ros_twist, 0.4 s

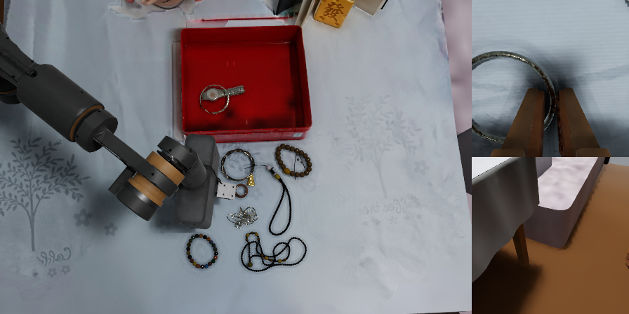R 352 -427 95, 93 0 -38, 0 -100 2, 72. L 532 35 13, 8 -6 -99, -54 -84 1, 6. Camera 501 -93 762, 15 22 -96, 90 -44 3

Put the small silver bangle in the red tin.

right_twist: {linear: {x: 0.000, y: 0.000, z: 0.000}, angular: {x: 0.00, y: 0.00, z: 0.00}}
right_gripper: {position: 0.072}
left_twist: {linear: {x: 0.000, y: 0.000, z: 0.000}, angular: {x: 0.00, y: 0.00, z: 0.00}}
left_gripper: {position: 0.000}
